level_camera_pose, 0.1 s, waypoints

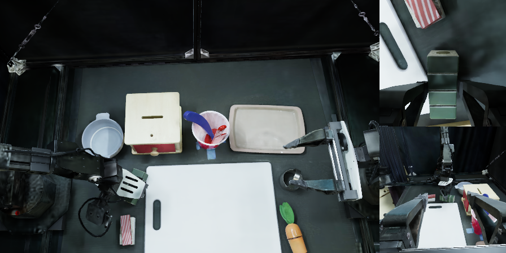R 189 611 145, -100 0 -5, -5 3 100, 63. L -171 888 150, 18 98 -4, -91 19 36, 36. Camera 918, -2 94 34, 100 2 0
R547653286400500495495503600063 L457722287518598496409519536036

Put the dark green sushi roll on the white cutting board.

L459720287517598496408518536000
